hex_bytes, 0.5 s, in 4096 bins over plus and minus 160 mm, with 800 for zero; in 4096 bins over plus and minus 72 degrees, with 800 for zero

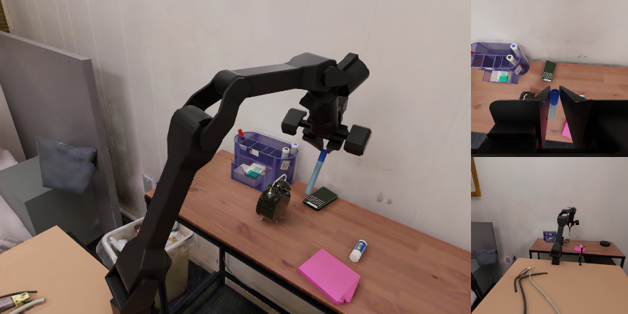R 221 378 689, 26 86 44, 84 2 -55, 13. Camera 604, 1 51 86, 100 -2 0

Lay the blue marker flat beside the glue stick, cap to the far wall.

575BE4C1C7CF6C9811E4B
